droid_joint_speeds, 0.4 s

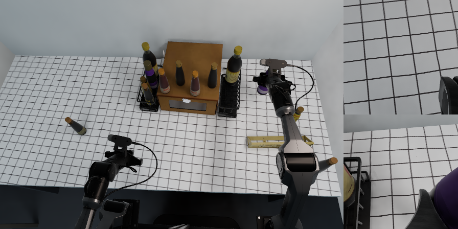R joints 5 120 -108 -12 36 20, 590 -279 201, 73 -9 -68, -13 -99 0, 47. L joints -7 50 -37 -5 50 7, 214 273 179, 52 -8 -85, -15 -99 0, 0. Camera -6 2 1029, 42 13 -90, 11 -99 -10

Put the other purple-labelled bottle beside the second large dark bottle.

[0.22, 0.07, -0.30, 0.03, 0.20, -0.04, 0.98, 0.00, 0.00, 0.00, 0.00, 0.00, 0.00, 1.00]
